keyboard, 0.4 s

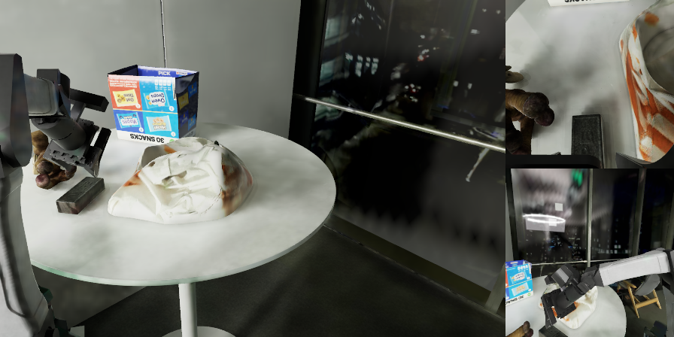R -382 361 713, -1 70 71, 98 16 -14, 63. Camera 442, 2 43 90, 100 -5 0

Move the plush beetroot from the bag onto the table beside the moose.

> d44 r21 w22 k1 e2 l4 x1
